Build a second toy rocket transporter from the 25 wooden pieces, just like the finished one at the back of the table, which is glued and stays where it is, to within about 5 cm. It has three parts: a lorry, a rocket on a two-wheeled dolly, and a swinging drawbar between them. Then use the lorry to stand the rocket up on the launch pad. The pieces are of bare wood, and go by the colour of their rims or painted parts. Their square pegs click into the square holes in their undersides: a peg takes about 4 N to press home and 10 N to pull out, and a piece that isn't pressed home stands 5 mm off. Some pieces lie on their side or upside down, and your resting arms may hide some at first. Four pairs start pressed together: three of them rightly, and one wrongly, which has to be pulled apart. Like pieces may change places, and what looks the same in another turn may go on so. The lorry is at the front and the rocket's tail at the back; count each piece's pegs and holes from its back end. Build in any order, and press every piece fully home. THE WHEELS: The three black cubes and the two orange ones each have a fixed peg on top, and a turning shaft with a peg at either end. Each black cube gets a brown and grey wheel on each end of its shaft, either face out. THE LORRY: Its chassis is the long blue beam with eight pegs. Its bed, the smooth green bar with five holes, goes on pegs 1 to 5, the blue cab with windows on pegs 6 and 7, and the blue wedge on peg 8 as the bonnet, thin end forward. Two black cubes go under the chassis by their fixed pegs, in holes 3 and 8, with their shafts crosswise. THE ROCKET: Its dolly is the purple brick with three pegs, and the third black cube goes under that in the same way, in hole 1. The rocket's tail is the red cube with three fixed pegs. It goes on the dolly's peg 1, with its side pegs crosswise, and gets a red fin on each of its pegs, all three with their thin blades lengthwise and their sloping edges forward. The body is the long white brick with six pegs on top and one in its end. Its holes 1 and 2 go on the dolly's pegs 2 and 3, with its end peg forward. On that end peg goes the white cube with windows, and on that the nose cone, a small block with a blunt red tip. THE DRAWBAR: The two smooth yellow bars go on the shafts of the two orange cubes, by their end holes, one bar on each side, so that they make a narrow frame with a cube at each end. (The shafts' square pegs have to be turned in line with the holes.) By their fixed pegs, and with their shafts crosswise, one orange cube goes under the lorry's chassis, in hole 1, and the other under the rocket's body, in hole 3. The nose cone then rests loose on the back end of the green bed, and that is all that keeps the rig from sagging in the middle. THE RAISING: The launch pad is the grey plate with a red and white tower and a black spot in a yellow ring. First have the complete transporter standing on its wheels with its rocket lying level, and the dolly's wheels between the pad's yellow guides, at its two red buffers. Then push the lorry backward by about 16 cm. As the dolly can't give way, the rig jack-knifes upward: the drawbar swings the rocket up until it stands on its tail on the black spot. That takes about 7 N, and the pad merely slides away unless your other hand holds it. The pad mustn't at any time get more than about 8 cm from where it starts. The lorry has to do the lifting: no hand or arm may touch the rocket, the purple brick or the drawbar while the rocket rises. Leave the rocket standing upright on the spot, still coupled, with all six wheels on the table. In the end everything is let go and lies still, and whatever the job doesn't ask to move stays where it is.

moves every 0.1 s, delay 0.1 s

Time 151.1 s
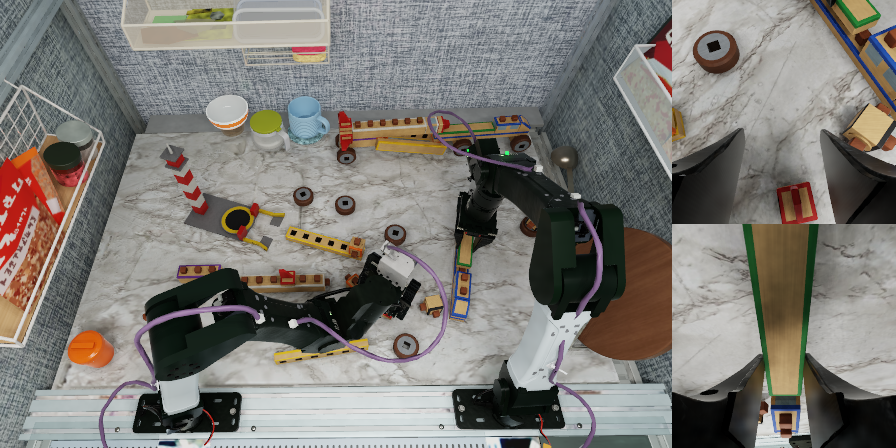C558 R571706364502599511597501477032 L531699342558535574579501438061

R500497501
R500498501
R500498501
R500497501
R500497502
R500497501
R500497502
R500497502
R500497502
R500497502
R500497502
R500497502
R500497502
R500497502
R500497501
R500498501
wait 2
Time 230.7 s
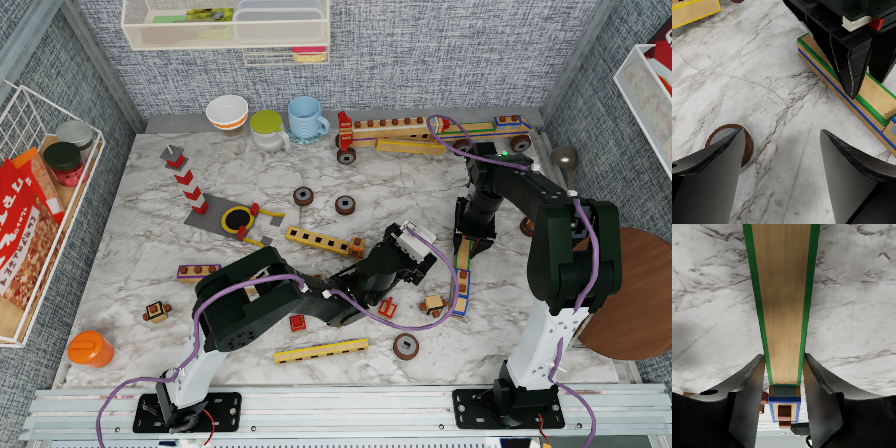C558 R569707361498600503597502477032 L543696362566515574573514433061

R502512498497500499490
R503517497496500499490
R503522495495500499490
R504526494493500498490
R504530493492500498490
R505535492491500497490
R506539490490500497490
R506544489489500497490
R507548488488500496490
R507548488488500496490
R507548488489500497490
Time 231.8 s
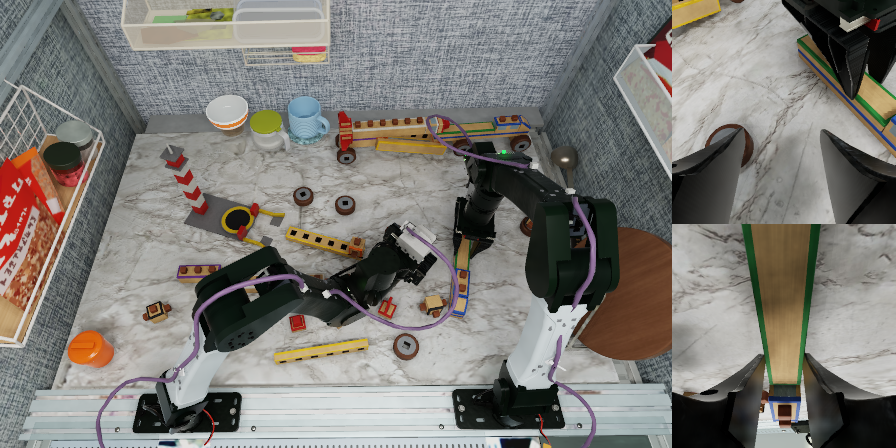C558 R569708361498600500597502477032 L543696362566515574573514433061

R507548488490500497490
R507548488490500497490
R506541490492500497490
R505534493494500497490
R504527495495500498490
R503520497497500498490
R503513499499500499490
R502506501500500499490
R501500503502500500490
R500493506504500500490
R500493506504500500490
R500493506503500500490
R500494505503500500490
R500494505503500500490
R500494504
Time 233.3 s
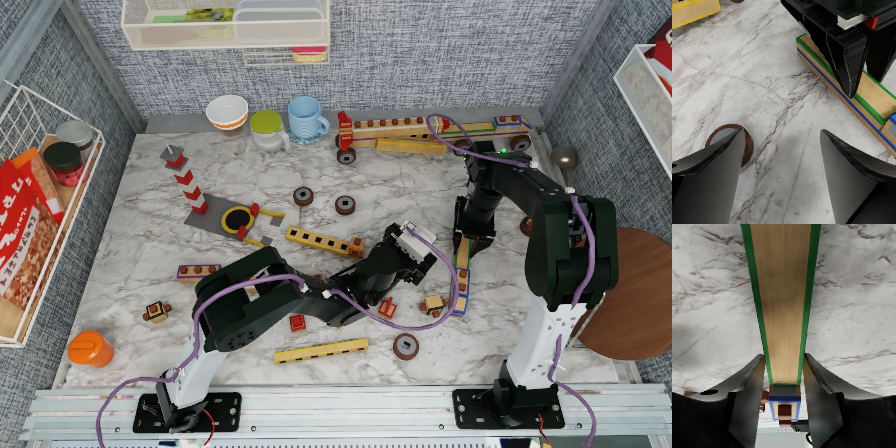C558 R569707361498600501597502477032 L543696362566515574573514433061

R500494504
R500494504
R500494504
R500494504
R500495504
R500496502
R501497500
R501499498
R501500497
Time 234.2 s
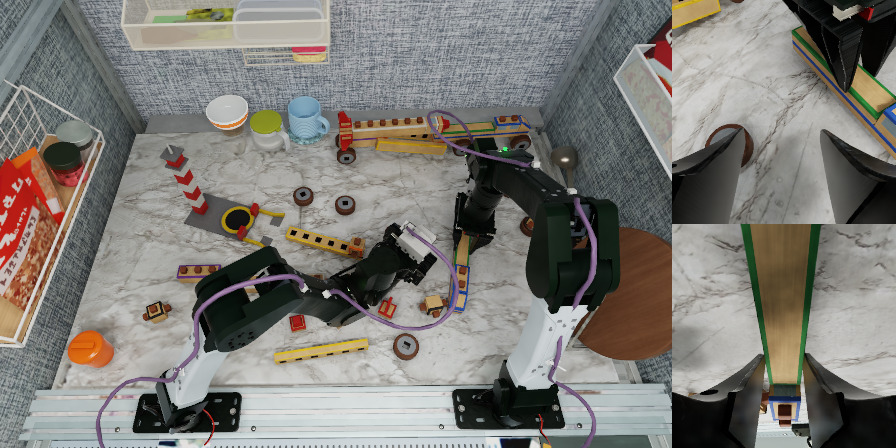C558 R569706363498600504597503477032 L543696362566515574573514433061

R501500497
R501500497
R501500497
R501500497
R501500497
R501500497
R501500497
R500500497
R500500497
R500500498499500500519
R500500498499500500519
R500500498499500500518
hold
R500501498
R500501498
